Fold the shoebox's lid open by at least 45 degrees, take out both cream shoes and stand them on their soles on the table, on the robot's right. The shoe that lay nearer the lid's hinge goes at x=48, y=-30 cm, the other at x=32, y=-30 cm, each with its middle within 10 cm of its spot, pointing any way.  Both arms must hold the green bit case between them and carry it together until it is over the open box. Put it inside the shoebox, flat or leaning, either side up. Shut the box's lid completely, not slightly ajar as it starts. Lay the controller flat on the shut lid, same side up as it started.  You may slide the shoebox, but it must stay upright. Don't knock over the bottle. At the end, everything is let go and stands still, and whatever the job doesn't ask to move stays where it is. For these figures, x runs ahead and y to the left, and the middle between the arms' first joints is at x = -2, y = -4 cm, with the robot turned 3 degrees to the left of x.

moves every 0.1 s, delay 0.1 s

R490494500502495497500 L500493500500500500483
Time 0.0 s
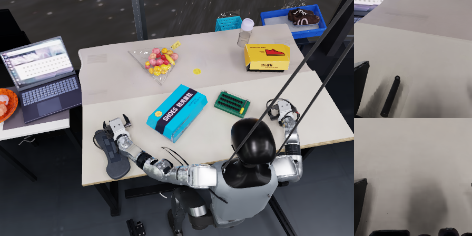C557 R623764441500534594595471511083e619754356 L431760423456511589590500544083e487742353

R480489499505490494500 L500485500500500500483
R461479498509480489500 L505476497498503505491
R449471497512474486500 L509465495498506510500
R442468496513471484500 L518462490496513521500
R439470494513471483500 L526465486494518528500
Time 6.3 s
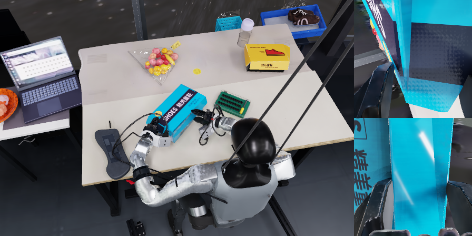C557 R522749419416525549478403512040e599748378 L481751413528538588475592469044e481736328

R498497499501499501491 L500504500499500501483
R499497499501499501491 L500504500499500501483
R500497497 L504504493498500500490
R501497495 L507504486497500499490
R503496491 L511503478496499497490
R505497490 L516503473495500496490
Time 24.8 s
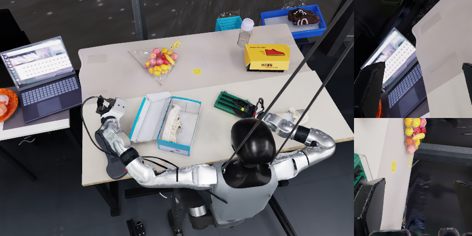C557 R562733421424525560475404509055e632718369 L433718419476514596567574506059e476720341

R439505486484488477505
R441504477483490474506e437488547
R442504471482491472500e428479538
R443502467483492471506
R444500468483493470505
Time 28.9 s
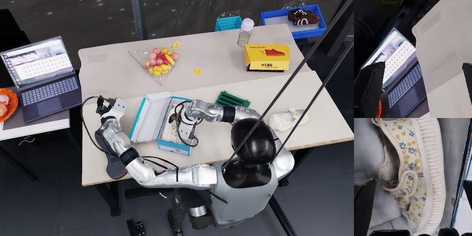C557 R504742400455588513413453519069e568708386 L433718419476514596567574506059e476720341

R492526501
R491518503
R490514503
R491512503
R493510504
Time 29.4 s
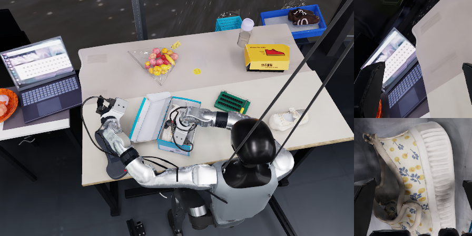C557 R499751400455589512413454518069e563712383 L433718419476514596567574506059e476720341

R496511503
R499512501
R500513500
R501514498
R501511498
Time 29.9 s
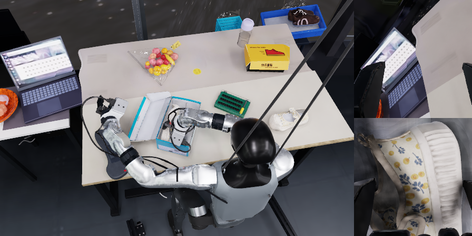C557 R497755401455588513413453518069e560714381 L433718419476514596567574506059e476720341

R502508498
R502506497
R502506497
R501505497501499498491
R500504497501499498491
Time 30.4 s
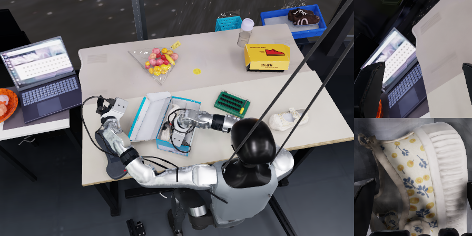C557 R497756401454588513414453517068e560715381 L433718419476514596567574506059e476720341

R500503497500499498485
R501503497500499497489
R502504497500499497472
R503505497500499497476
R503504497500499497478
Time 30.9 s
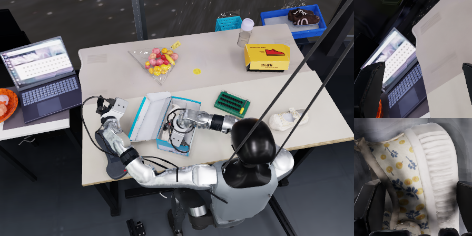C557 R496755402454587514414452517052e559715380 L433718419476514596567574506059e476720341

R502504497500499497479
R503504497500499497479
R503504497
R503499496
R503494497
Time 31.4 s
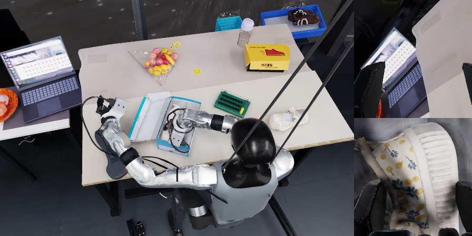C557 R496755402454588514414452517051e559714380 L433718419476514596567574506059e476720341

R503488497
R501483496
R501478495
R502474494
R504469495499500501490
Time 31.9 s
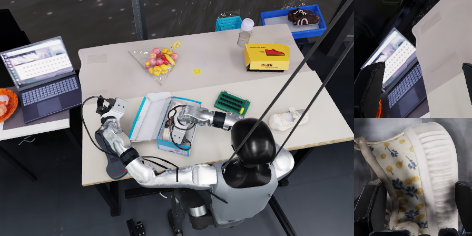C557 R498749402456589515413454517050e561711381 L433718419476514596567574506059e476720341

R505468495500501502490
R507468494501504506490
R509470494502506509490
R512471494502509512490
R512473494503510514490
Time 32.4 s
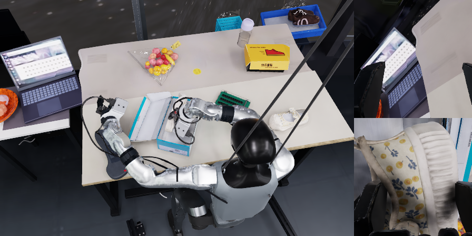C557 R502735403450584520418447522050e568705386 L433718419476514596567574506059e476720341

R512472495503512515490
R512471496504512515490
R509475498504510513490
R507480499504508511490
R503488499503504507490
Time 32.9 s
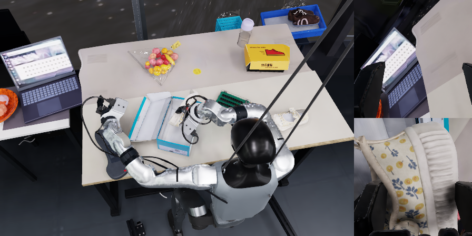C557 R508725401440573533435432533050e576704389 L433718419476514596567574506059e476720341

R501493499502501504490
R499496499
R499496500
R499497500
R499497499
R499497499
R499497500
R499497500
R499497500
R499497500
R499497499
R499498499
R499497500
R498498500
R499497500
R499497500
R499497500
R499498500
R499498500
R499498500
R499497500
R498497500
R499498500
R499498499
R509497507501502504490
R520495515500504508490
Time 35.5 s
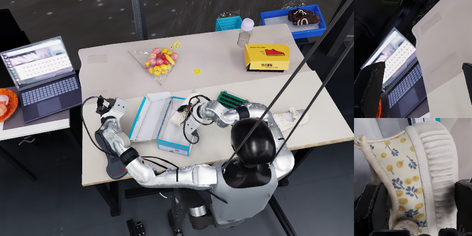C557 R510723402438570535439428534050e579705390 L433718419476514596567574506059e476720341

R538493527500507516490
R548490533500508521490
R554488536501508523490
R551484533503506524490
R550482533503506524490
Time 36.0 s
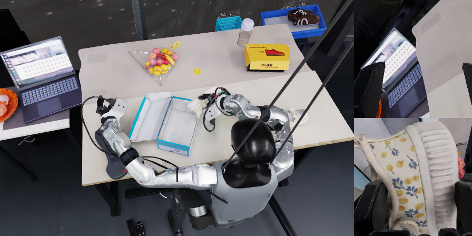C557 R531724418429555545466418546050e600716391 L433718419476514596567574506059e476720341

R549481533502506525490
R549480534502507526490
R550481535501508527490
R548481532500510530490
R546483530499511533490
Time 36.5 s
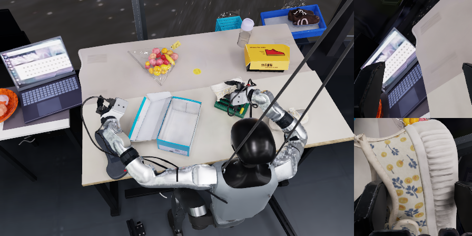C557 R557722435423528558505413550050e619729382 L433718419476514596567574506059e476720341

R545486527497513536490
R543487526496515537490
R540489522494516540490
R538491519492517543490
R537495516491518545490
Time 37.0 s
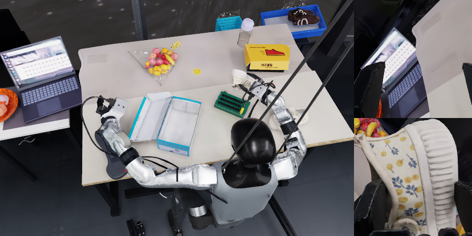C557 R577722448436496576561436548049e620739375 L433718419476514596567574506059e476720341

R536497515489519546490
R535498514489520546490
R534499513489520546490
R533500510489519545490
R532502509488518544490
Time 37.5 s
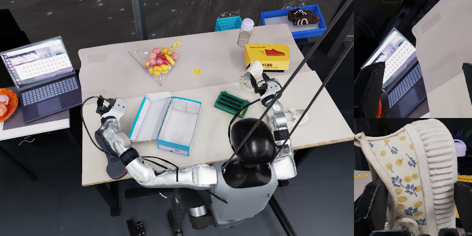C557 R594726456477481596597502524049e611749372 L433718419476514596567574506059e476720341

R531503507487517542490
R529502506487515542490
R528505504485514541490
R526507504484514540490
R525512503482513539490e483482521
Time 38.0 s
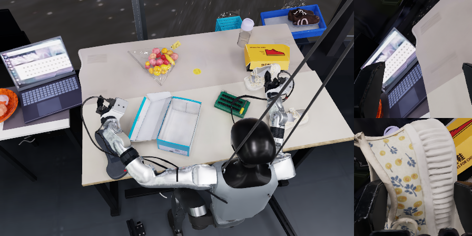C557 R611731459516505599576563484049e601749376 L433718419476514596567574506059e476720341

R524513502482512538490
R524514501482511538490
R524515502481510537490
R520515503484509533490 L511501505499503502500
R516517504486508529490 L523502511498506504500
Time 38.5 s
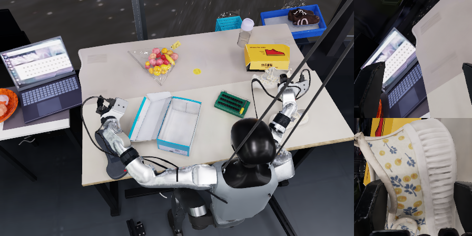C557 R627740460523549584522582446049e599739385 L433718419476514596567574506059e476720341

R507522504491504519490 L542504519496511507500
R502522505496502512490 L555505525495514509500
R498521506501500504490 L563508528494516510500
R499518506503499499490 L564508528494516510500
R499511506504499496490 L565509527494517510500
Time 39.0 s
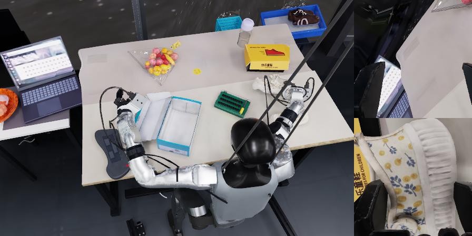C557 R632754459513567573494574433049e604733387 L454718429493517598557582489059e476721342

R498506506504498496490 L564511526493517511500
R498502506504499496490 L564514523492517511500
R497504505502498496490 L563515520491517511500
R497503503501498496490 L563518516490517512500
R496502502499498496490 L564518514490518512500
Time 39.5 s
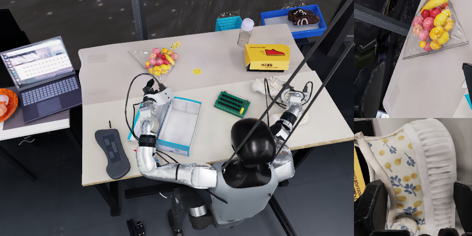C557 R632758461514563576493578437049e605735386 L484721440517527595538587469059e478721351

R496502501499498496514 L565520510489519513500
R496502501499498496514 L565519507489519513500
R495498498499498496511 L565520504489520513500
R496488497501498496500 L565522502488520513500
R496483492502496494500 L563522501489519513500
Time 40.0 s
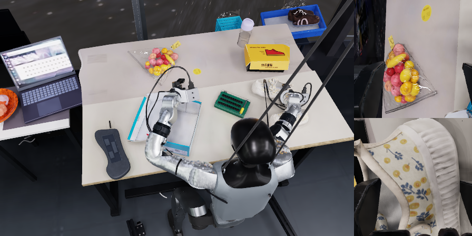C557 R632760460514565575493576435062e605736385 L514728443538545580508585448059e485722364

R495476491505495494500 L560522500490518513500
R493464494511486487500 L556522498491516511500
R490453499518478481500 L553522498492515510500
R485450501521472477500 L549523496494513509500
R478449502522468476500 L545523495496511508500
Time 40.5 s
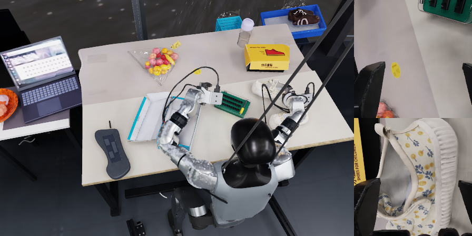C557 R632753454510557582512581442062e605741382 L541738442549563560479575438059e496722376

R470456500520466477500 L543523494497510507500
R462464498517464478500 L543521494498509507500
R452475495513462480500 L538519494499508506500
R448483491510461481500 L534517495499507506500
R440495487506460482500 L525510498500505504500
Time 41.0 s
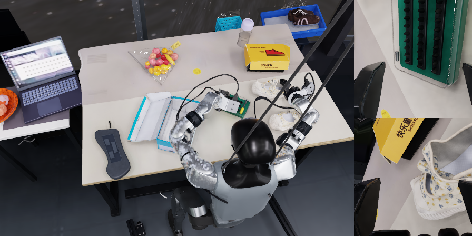C557 R623740452483536592556580479062e615739379 L560750438551572548463568437059e506724381

R437502484504459482500 L518505500501503503500
R435511485500460482500 L509500501
R436517486498462481500 L507497501
R438524493494467483500 L505495501
R443531497491472484500 L505495501
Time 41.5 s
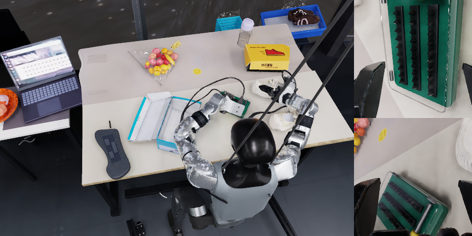C557 R600741448445542572574564519062e620733379 L564753438550574545459566438059e511725382

R460527500492481488500 L506495501
R473523499494487491500 L506495501
R485512499497493495500 L505495501
R491504499499496497500 L505495500
R494498499501497499500 L505495500
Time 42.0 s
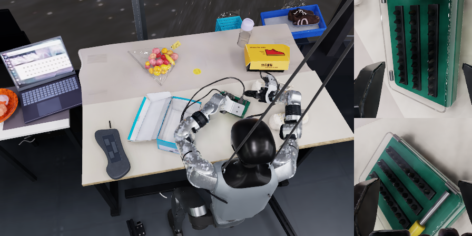C557 R588750448439557555578557528062e615726385 L564753438550574546459566438059e511725382

R493496499502497500500 L505494500
R493496499502497500500 L505495501
R493495499502497500500 L505495501
R493495499502497500500 L505495501
R493496499502497500500 L505495500
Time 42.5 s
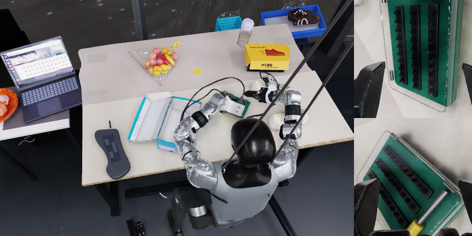C557 R588751448439557555578556528062e615726385 L564753438550574546459566438059e511725382

R493496499502497500500 L506495500
R493496499501497500500 L504496500
R493496499501497500500 L504496501
R493497499501497500500 L504496501
R493496499502497500500 L503496501
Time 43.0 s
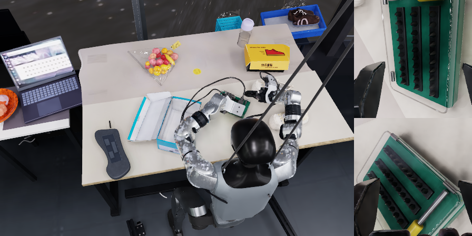C557 R588751448439557555578556528062e615726385 L565753438550574546458567438059e511725382

R493496499502497500500 L504496500
R493496499502497500500 L504496500
R493496499502497500500 L504496500
R493496499502497500500 L504496500
R493496499501497500500 L504496500
R493496499501497500500 L504496500
R493497499501497500500 L504496500
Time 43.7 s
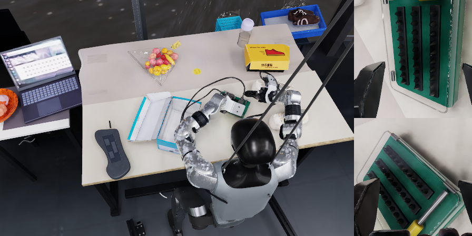C557 R588751448439557555578556528062e615726385 L565753438550574546458567438059e511725383

R493496499502497500500 L503497500
R493496499502497500500 L502498500
R493496499502497500500
R493496499502497500500
R493496499502497500500
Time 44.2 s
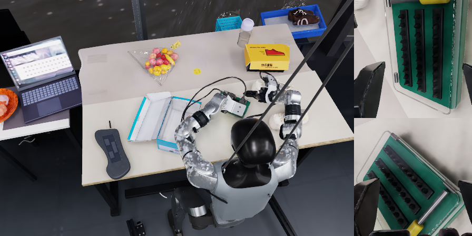C557 R588751448439557555578556528062e614726385 L566752438550573546458567439059e511725383

R491503503502497500500 L499506503
R490510507502496501500 L497513505
R491517506501497500500 L496520505
R494518505 L496525502
R493515502502497500500 L498524501
R495516499501497499500 L499522501
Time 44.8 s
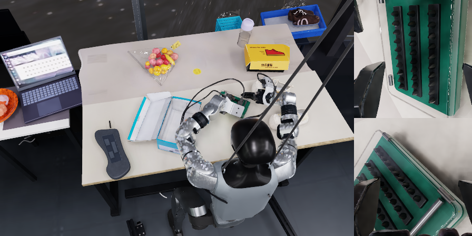C557 R587757450438556555577557529062e612727386 L565757440551572547459568440059e512727382

R494512498502497499500 L500518501
R493509497502497499500 L500515501
R490503495502497500500 L501511504
R488500492 L501508506
R487500489 L501506506
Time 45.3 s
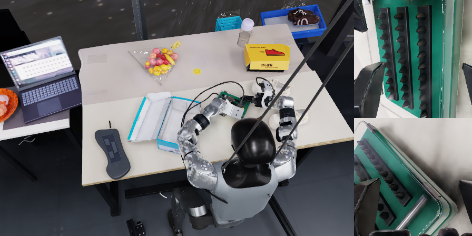C557 R587762450439556556578555529062e612730385 L566762441551572547459568440059e514729382

R485499487499496501500 L501503506
R488500484501492503500 L499503503
R491500481503487506500 L497503501
R491500478502487506500 L496502499
R490501477501491503500 L496502499
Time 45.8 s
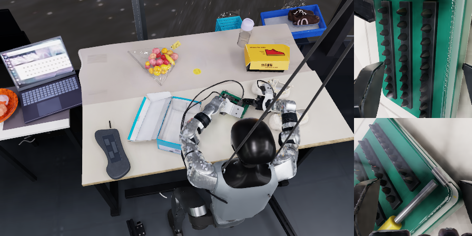C557 R587762446434552554574557535062e616735381 L566763443550573547458568439059e516728383

R489501474500494501500 L495502498
R488500471499496501500 L495503498
R486499470498495501500 L495503498
R485499471498495502500 L495503498
R483499472498495502500 L495503497
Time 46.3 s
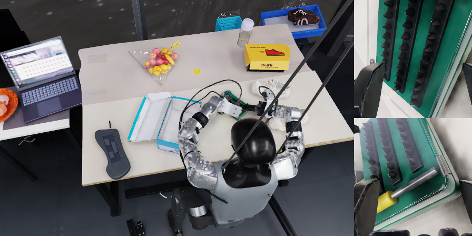C557 R587762437433551554574556538063e620740374 L563762443549573548458568440059e514728382

R482499473499495502500 L496503497
R482500475499495502500 L497503497
R483500478499495502500 L498503497
R490499485498495502500 L496503495
R497499492498495502500 L494503493
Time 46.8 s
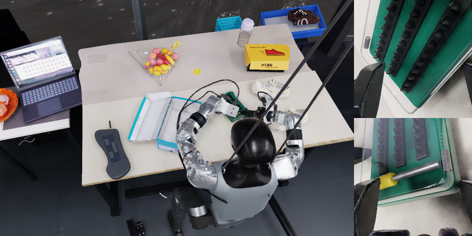C557 R584762430433551554573557538063e620745370 L561762444549573548458568440059e512728382

R500498499499495502500 L492502495
R501498505500496501500 L489501498
R491496523500497500500 L493502498
R480494539 L496503498
R479498537 L498504498
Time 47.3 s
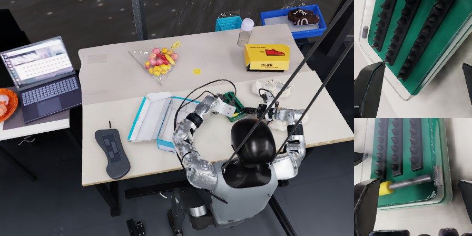C557 R584759436431550552571558539063e620741373 L558761443550572548457568441059e509728381

R485507525 L498504498
R491507510 L498504498
R493503503 L499504498
R494499498501497500500 L499504498
R493497498502497501500 L499504498
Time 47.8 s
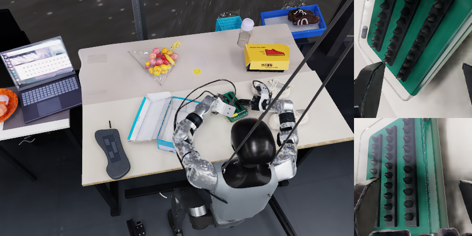C557 R581761445432552551572558537063e614735382 L557762443550573548458568440059e509728381

R492496498502497501500 L499503498
R492496498502497501500 L499503498
R492495499502497501500 L499503498
R492496498501497501500 L499503498
R492496498501497501500 L499503498
R492496498501497501500 L500502498
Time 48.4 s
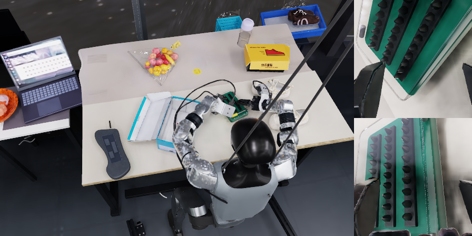C557 R581761445432552551572558537063e614735382 L557762443550573547458568440059e509728381

R492496498501497501500
R492496498501497501500
R493496498501497501500
R494496499501497501500
R497497500
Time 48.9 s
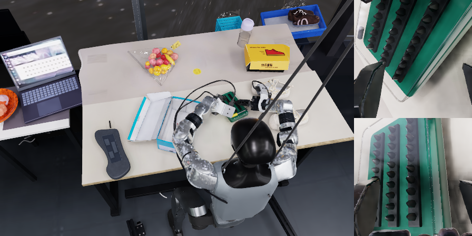C557 R580761444431552550571558539063e614735382 L557762443550573547458568440059e509728381

R499498500
hold
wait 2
R499501505 L502502501
R497503509 L504503503
R498505507 L504504504
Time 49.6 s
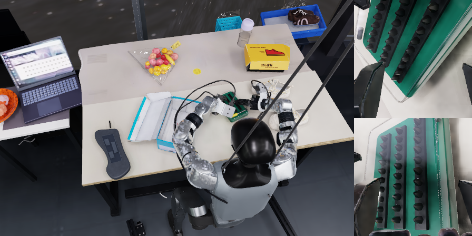C557 R579760445429551549570559540063e613734383 L557763443550573546458567439059e509728381

R498507502 L504502504
R496504498 L506499505
R494504496 L507498505
R491501495 L509498506
R488500494 L510498507
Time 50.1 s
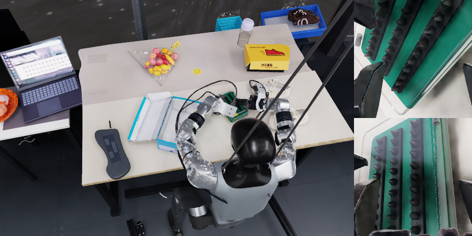C557 R577761446430552550571558540063e612734384 L560764444550573546459567438059e512728382

R487500493 L510498508
R484499491 L512498508
R484498490499498503500 L510497505
R484497490498496504500 L509496502
R483491491498495505500 L509491500502503499500
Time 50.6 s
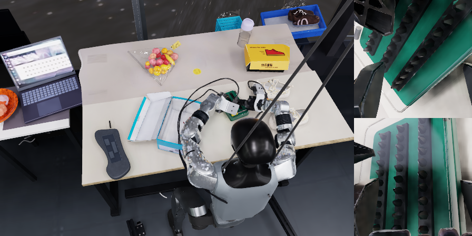C557 R577762446436554555576553537064e612737382 L561764446548575546459566437059e517726383

R482487491498494506500 L509486500502503499500
R482478492498495507500 L509477500502503499500
R484470495499496508500 L512468501503503497500
R485465496499497509500 L514463500504503496500
R486466495498498510500 L514464500504503496500
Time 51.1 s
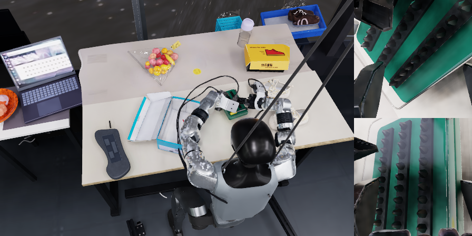C557 R577756445435554553575556535064e612736383 L560760447546576545458564435059e516724384

R486476494498497509500 L515473499503504497500
R486485494499496507500 L514482500503504497500
R485491494500495506500 L513488500503504497500
R485492494500494505500 L514489500504504497500
R484492495501494505500 L513489500504503497500
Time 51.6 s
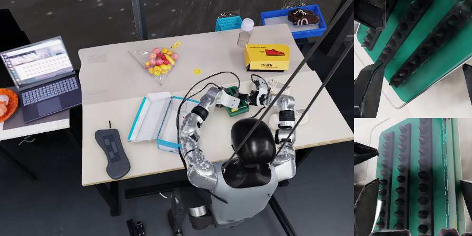C557 R577751445434553554574559532064e612734384 L560755447546576545458564435059e516722384

R484493495500494505500 L514489500504503497500
R485494495500495505500 L514489500503504497500
R485495494500495505500 L514490500503504497500
R485494494500495505500 L514490499503504497500
R485494494500495505500 L514489499504504497500
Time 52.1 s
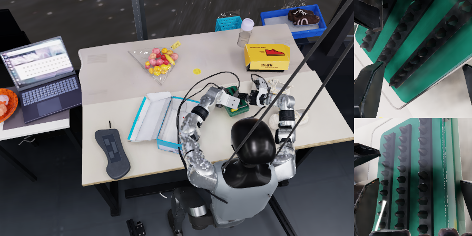C557 R577751445434552554574559533064e612734384 L560755447546576545459564435059e516722384

R485495494500495505500 L514489499504504497500
R485495494500494505500 L514489500504504497500
R485495494500494505500 L514490500503504497500
R485495493500494505500 L513490500503503497500
R485495494500495505500 L514490500504504497500
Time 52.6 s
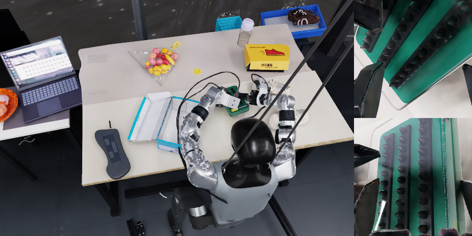C557 R577751445434552554573560533064e612734384 L560755447546576545458564435059e516722384

R485495494500495505500 L514489500504504497500
R485495494500495504500 L514489500504504497500
R481488495499495506500 L509482502504504497500
R476481497498496507500 L504475504504504497500
R467468500497497511500 L496463508504504497500
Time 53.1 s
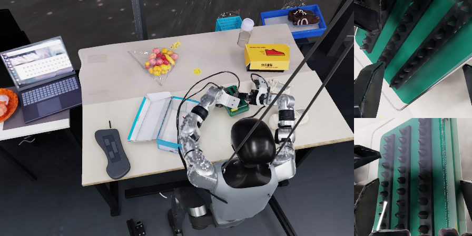C557 R576749446434552554573560532064e610733385 L559754447546576545458564435059e516721384

R462460502497498512500 L490456510503504497500
R459460498497497510500 L485456508503504497500
R457464493498494508500 L483460505503504496500
R454471485500493506500e479497506 L482467498503505496500
R452476479500492505500e478504502 L479471494503505496500
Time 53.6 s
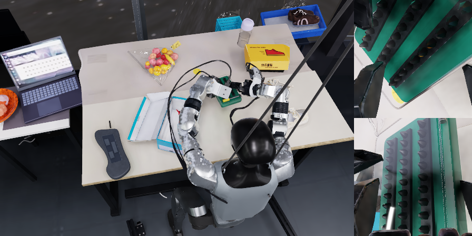C557 R565736448433548556570566528064e601729389 L547740450546576545458564435059e513713384

R448480470502492505500 L476477486504505497500
R448484465502492504500 L477484480504506497500
R448486460504492505500 L476488476503506497500
R451487460504493505500 L479488475503506497500
R451488459504493504500e470520485 L478488475504506496500
